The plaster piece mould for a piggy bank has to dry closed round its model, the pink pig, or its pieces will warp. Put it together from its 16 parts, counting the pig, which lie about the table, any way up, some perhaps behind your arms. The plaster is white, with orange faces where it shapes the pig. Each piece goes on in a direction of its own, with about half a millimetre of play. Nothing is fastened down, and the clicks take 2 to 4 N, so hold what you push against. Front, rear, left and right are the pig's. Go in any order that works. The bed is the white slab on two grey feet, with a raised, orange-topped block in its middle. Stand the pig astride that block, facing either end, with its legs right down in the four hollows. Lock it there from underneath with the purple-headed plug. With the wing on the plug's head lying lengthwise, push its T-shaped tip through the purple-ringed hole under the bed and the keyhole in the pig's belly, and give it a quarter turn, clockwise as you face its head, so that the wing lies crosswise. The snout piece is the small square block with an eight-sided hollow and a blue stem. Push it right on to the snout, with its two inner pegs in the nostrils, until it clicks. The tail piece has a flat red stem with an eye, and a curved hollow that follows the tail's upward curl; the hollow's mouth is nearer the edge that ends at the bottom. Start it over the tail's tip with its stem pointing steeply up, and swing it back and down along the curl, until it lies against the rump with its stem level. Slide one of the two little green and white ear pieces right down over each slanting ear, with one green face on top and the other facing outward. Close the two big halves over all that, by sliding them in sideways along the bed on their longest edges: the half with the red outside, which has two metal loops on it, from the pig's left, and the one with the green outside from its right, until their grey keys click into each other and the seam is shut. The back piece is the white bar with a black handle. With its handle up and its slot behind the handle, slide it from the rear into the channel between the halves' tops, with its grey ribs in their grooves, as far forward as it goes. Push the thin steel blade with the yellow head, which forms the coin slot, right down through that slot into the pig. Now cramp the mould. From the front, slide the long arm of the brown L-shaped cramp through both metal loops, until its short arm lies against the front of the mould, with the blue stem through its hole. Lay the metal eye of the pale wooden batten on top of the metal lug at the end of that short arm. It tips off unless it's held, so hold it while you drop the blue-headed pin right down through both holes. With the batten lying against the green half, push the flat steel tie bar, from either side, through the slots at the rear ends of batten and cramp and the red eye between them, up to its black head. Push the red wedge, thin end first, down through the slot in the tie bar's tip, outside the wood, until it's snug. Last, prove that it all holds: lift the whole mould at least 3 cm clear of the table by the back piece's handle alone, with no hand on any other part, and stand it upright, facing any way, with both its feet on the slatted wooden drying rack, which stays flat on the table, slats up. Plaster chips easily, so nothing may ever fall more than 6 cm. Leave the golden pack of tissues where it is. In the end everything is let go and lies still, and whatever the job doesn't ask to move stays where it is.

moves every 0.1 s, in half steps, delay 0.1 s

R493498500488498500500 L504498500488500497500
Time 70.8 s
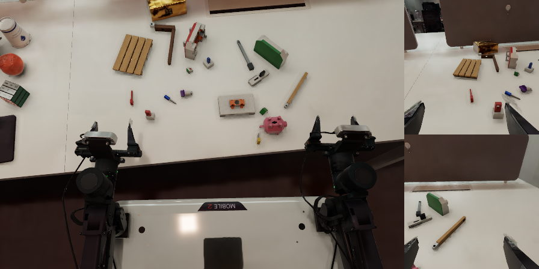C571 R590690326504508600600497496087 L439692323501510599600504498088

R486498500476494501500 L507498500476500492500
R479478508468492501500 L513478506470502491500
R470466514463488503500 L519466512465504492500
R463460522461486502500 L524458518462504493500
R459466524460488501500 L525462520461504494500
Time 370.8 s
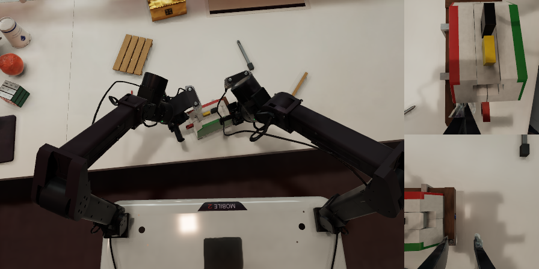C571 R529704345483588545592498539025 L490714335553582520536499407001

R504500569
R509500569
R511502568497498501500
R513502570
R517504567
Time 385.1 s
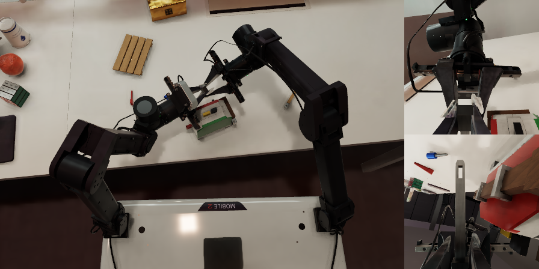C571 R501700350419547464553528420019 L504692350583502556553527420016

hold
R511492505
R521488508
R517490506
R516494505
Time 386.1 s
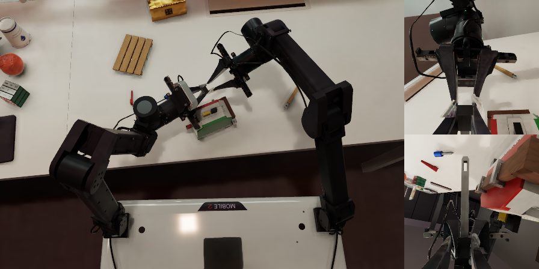C571 R506695352419547465552529420019 L504692350583502556553527420016

R513502506
R510504504
R504506500
R501508498
R500508500
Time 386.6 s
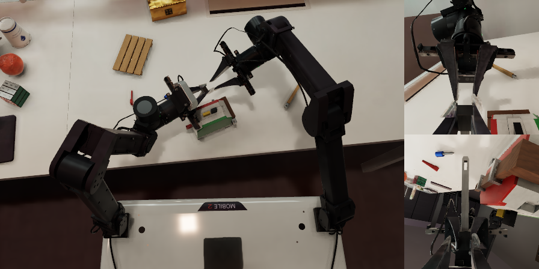C571 R508694353419547464552529420019 L504692350583502556553527420016

R500508500
R500508500
R501506498
hold
hold
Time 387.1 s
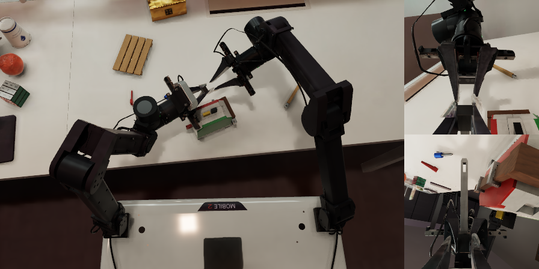C571 R508695353419547464552529420019 L504692350583502556553527420016

hold
R500492500509496501500
R497480501518492502500
R494464501531488503500
R492456497539486501500
R493448496544486501500
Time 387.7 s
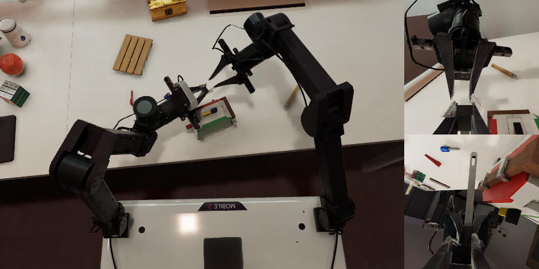C571 R506690353420550466556541428019 L504692350583502556553527420016

R495440497547484504500
R497442498547484504500
R498444496546484503500
R497444493546484503500
R496446491546484503500
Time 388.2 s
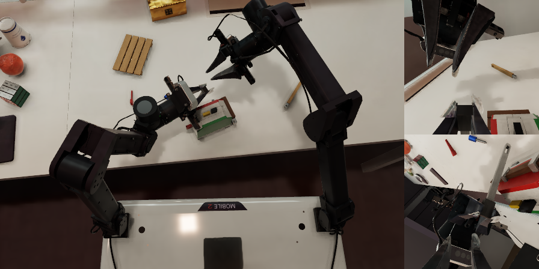C571 R505677352422556473561564453019 L504692350583502556553527420016

R496450491546484503500
R495454490546484503500
R493460489546484503500
R489462488548482502500
R486466489548482502500
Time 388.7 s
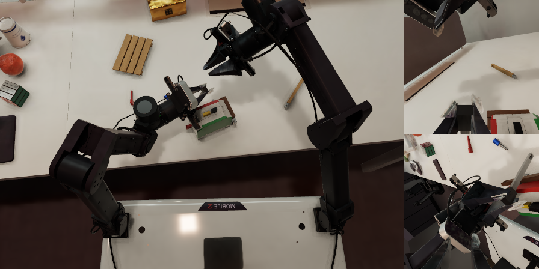C571 R503667348423561481563576484019 L504692350583502556553527420016

R485468490548482502500
R485470490547482504500
R485474490547480504500
R481476488547480504500
R481478486547480504500
